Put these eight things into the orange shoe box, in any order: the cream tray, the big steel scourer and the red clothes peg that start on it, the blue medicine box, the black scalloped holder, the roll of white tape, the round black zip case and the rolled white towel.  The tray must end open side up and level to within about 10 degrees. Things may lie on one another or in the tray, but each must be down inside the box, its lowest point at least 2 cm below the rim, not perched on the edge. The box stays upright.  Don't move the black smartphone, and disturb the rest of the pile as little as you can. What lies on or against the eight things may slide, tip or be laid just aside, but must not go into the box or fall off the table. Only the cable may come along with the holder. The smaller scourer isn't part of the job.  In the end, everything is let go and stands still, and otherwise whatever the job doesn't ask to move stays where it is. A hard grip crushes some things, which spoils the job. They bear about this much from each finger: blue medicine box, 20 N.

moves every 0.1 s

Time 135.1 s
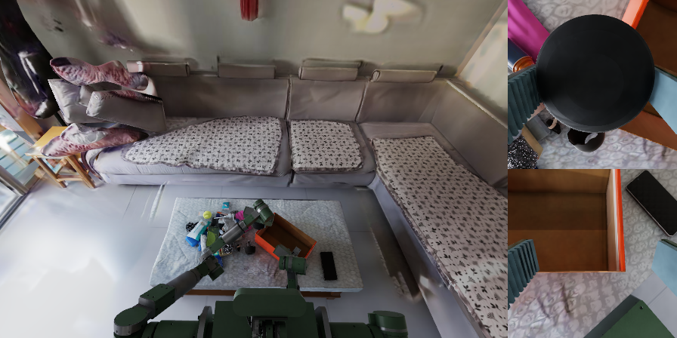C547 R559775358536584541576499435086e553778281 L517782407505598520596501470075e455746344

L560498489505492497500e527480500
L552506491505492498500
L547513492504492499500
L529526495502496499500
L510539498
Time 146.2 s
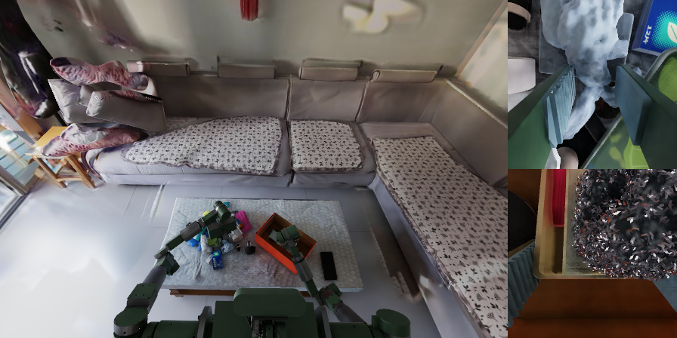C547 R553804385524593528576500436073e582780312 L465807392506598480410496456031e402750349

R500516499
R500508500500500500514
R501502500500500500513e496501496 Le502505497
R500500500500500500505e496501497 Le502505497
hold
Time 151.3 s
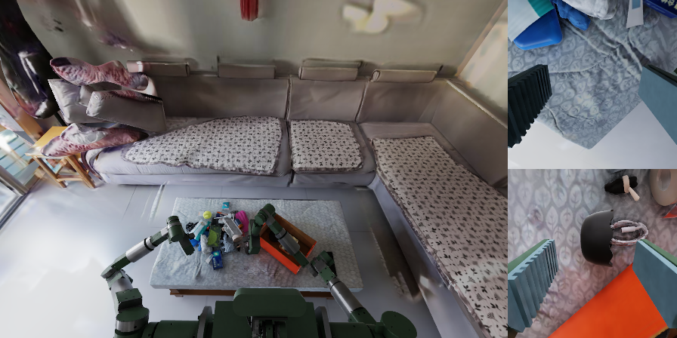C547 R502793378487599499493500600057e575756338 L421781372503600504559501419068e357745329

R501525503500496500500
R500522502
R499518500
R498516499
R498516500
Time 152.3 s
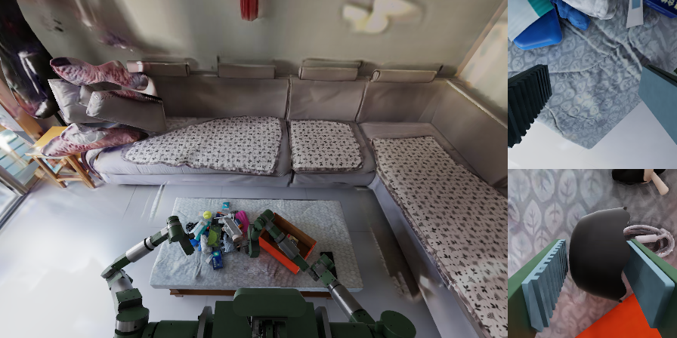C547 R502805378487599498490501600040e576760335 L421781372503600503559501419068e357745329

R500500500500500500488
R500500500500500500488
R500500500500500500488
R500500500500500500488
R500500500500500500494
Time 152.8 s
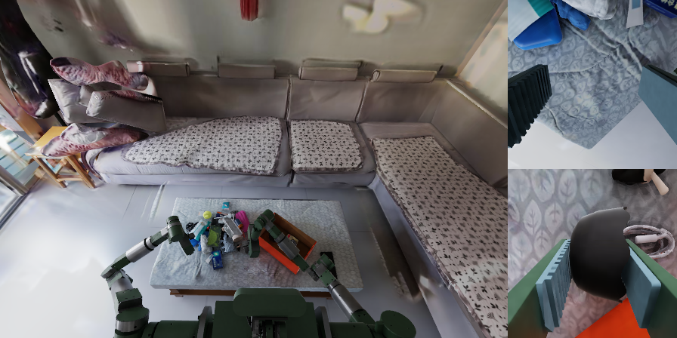C547 R502805378487599498490501600033e576760335 L421781372503600503559501419068e357745329

R500500500500500500494
R498496493500500500494
R496493487500500500504
R496486489
R496479492
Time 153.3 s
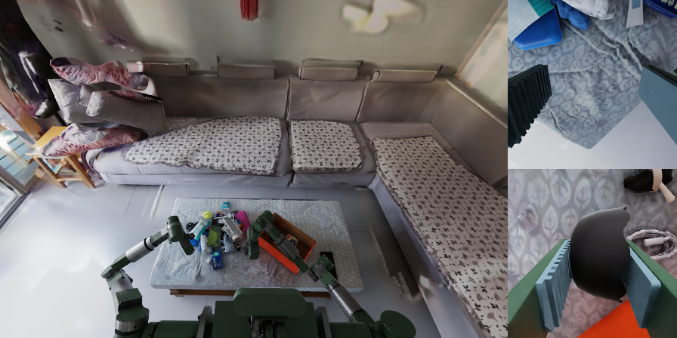C547 R501801375487599498490500600033e575760335 L421781372503600503559501419068e357745329

R495473495
R495469496
R496474497
R497481498
R498490499
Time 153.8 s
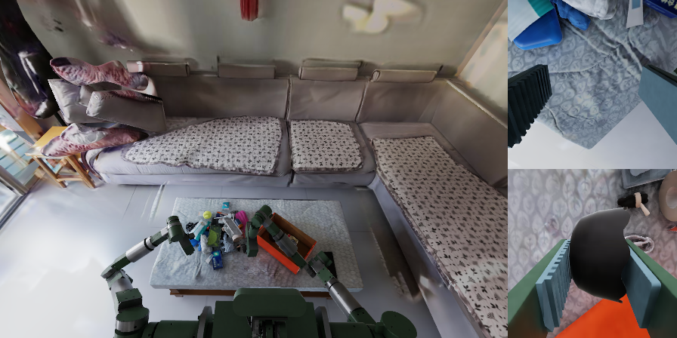C547 R499789373487599499490500600033e572756337 L421781372503600503559501419068e357745329

R499497500
hold
hold
R509495499500510500500
R519489499501520500500
R523486498501523501500
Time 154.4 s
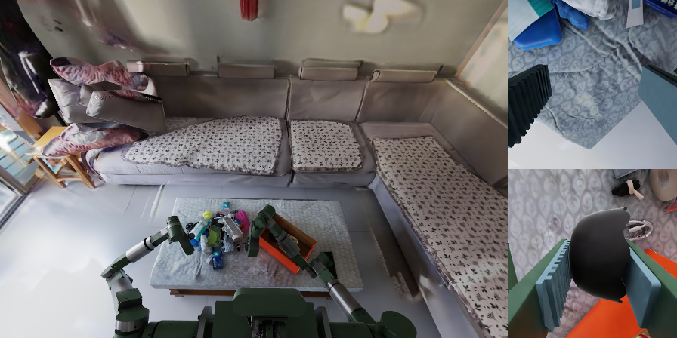C547 R503785372486599502510500599033e573757337 L421781372503600503559501419068e357745329

R524485498501525501500
R525485499501526501500
R525487499501525500500
R526490498501525500500e513505501
R525491498501525501500e515505501
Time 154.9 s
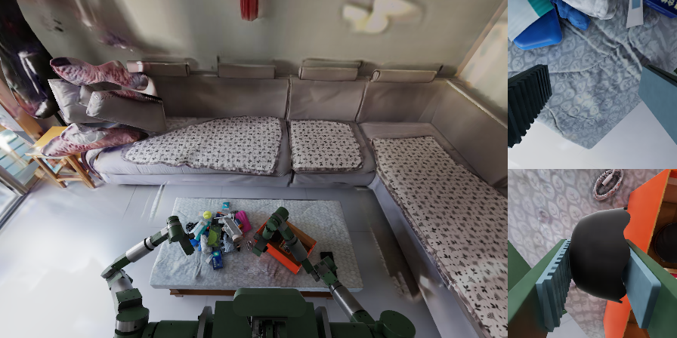C547 R517778372489599510557498582033e578762334 L421781372503600503559501419068e357745329

R525494500501525501500
R524496499501526500500
R525498498501526500500
R525499499501525501500e517503502
R525500499500525501500e534494517
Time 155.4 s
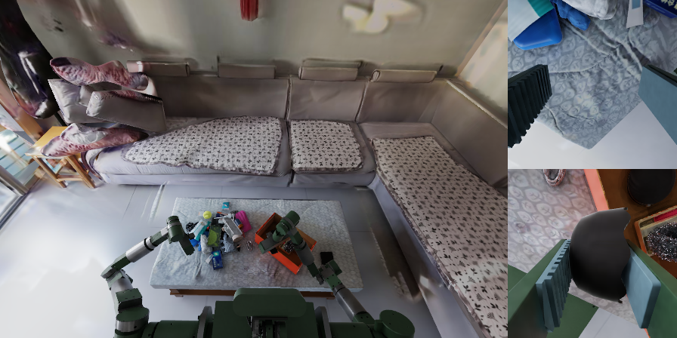C547 R530776370494599516590498544033e585764334 L421781372503600503559501419068e357745329

R526500499501525500500
R526500499501525500500
R527500500501526500500
R526500499501525500500
R526500499501525500500
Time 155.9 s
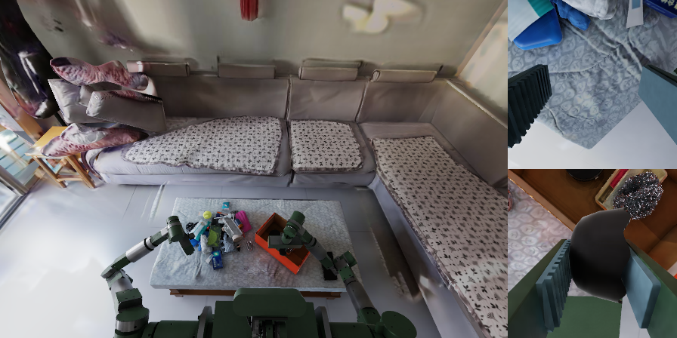C547 R544776369502598519600499495033e603758342 L421781372503600503559501419068e357745329

R526500499501525500500
R526499500501525500500
R525500500501525500500
R524501499501525500500
R521505499501525500500
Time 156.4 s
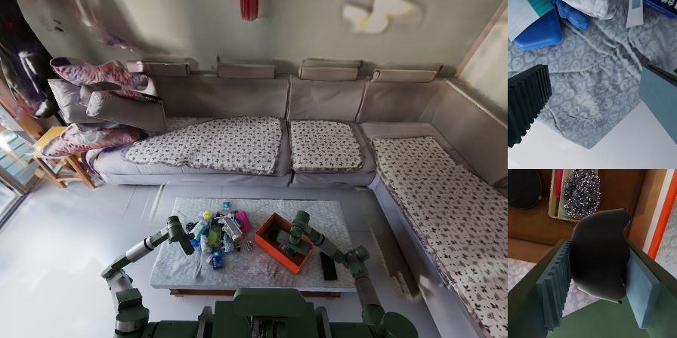C547 R557776369511598517585499448033e616753345 L421781372503600503559501419068e357745329

R519508499501524500500
R514525499500513500500
R510540500
R506544499
R502543499
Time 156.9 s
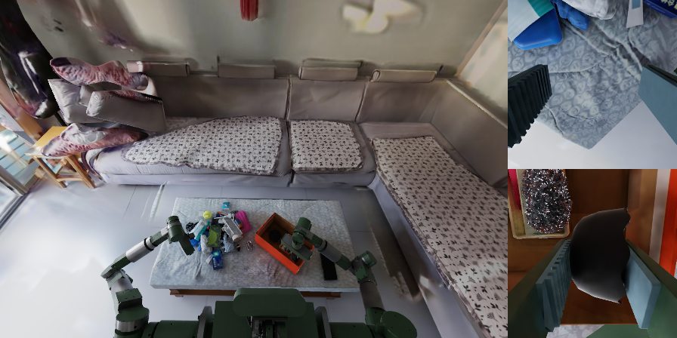C547 R562793368514598516576500435033e624758340 L421781372503600503559501419068e357745329

R500534499e509512487
R501526499
R501520500
R500515500
R500508499500500500514
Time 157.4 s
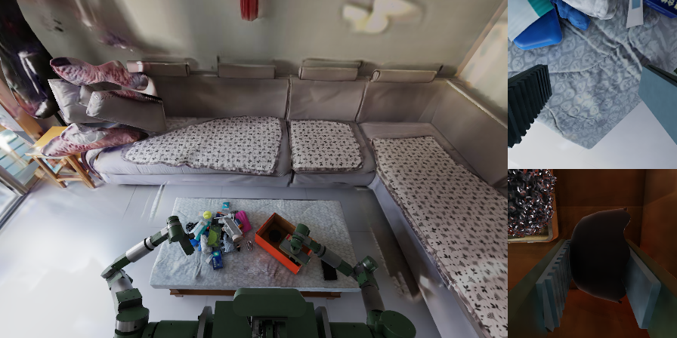C547 R563805368514598516576500435037e627762335 L421781372503600503559501419068e357745329

R500502500500500500513
hold
hold
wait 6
R500488500
R501477501
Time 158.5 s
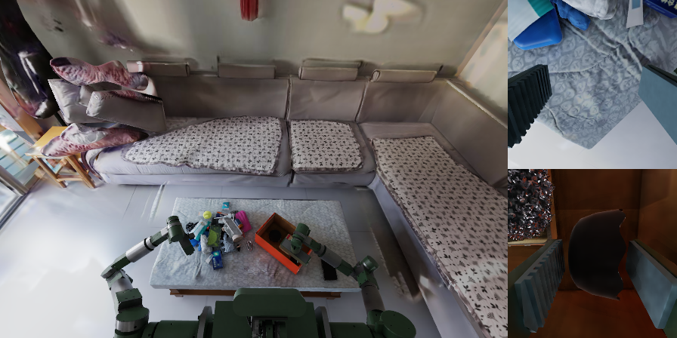C547 R563802368515598515576499434047e626761336 L421781372503600503559501419068e357745329

R500467502
R500460501
R487458503501495501500
R473459506501491501500
R457478509502486500505
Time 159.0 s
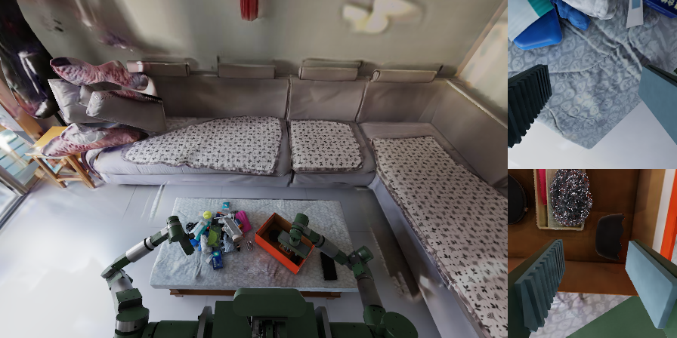C547 R555782370512598518582501442048e617753345 L421781372503600503559501419068e357745329

R444497510502481500505
R441503510502480500506
R442503511502481499505e454499502
R442503511502481499506e451503496
R441504510502482500500
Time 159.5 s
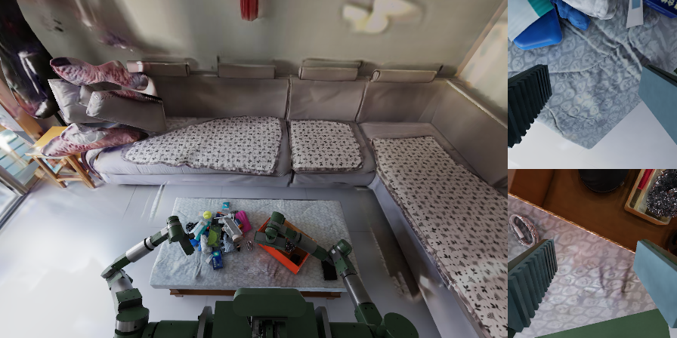C547 R525784377505597524597501476059e595749348 L421781372503600503559501419068e357745329

R441504510501482500505
R441503510501481500500e455499491
R442502510502481500505e454503485
R443504509502482500505
R453509509502483500500
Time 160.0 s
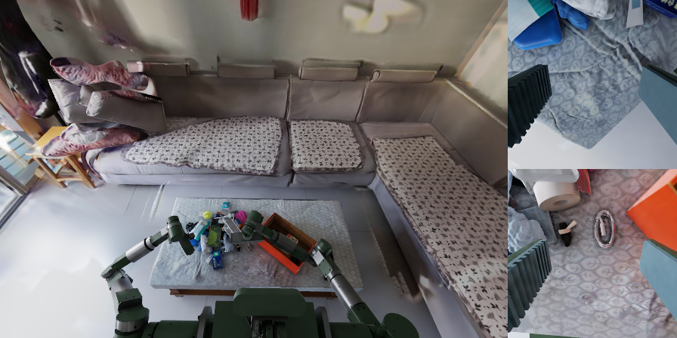C547 R494786383496596528599500512067e573746345 L421781372503600503559501419068e357745329

R462513510501484500500e473504485
R478517507501488500500e483515482
R493522504501492500500
R499513502500495500500
R501503500
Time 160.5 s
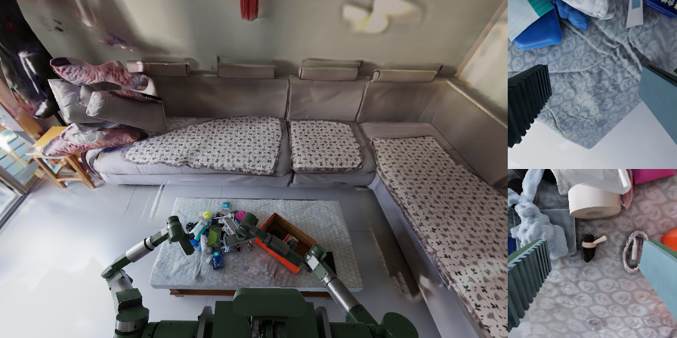C547 R486794386492596528596499529067e568749341 L421781372503600503559501419068e357745329

Re498504497
Re498503496
hold
hold
hold
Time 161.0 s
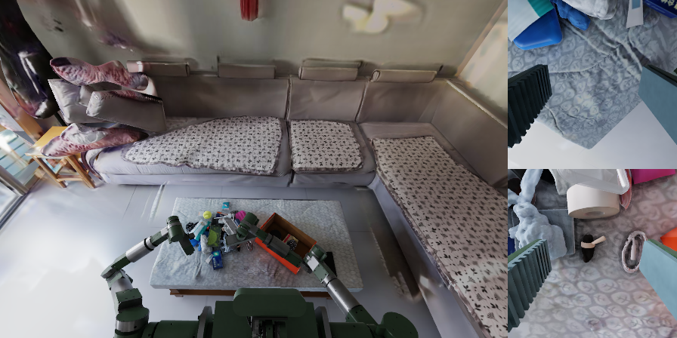C547 R487794387492596528596500529067e567750340 L421781372503600503559501419068e357745329

hold
R499510506500499500500
R497520511500497500500
R497524513500496500500
R497525513500495500500e495510489
R497520510500497500500e493510488
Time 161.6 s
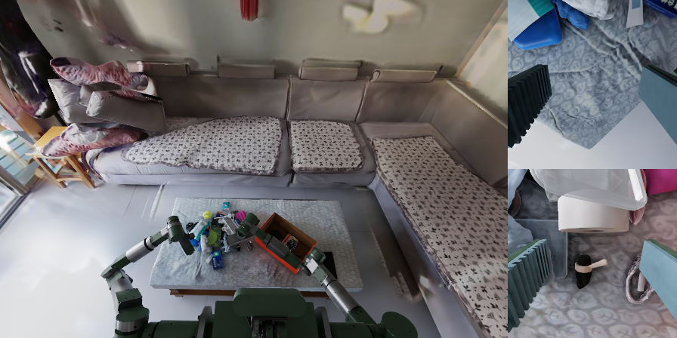C547 R486804392490596527593499535067e566752338 L421781372503600503559501419068e357745329

R497516506
R497513507
R497512507
R498507504500500500490
R500502500500500500490
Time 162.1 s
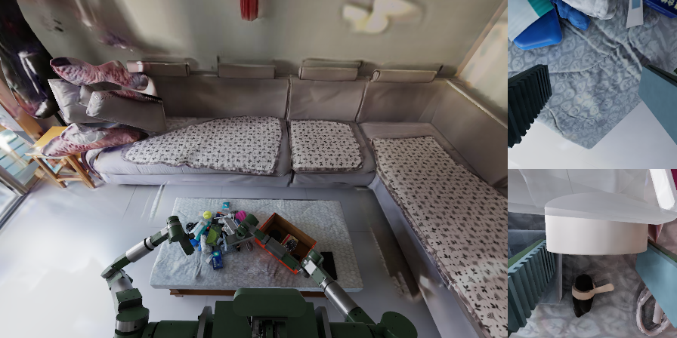C547 R484810395490596527594500535060e564753336 L421781372503600503559501419068e357745329

R500500500500500500481
R500500500500500500481
R500500500500499500481
R500500500500500500490
R500500500500500500490
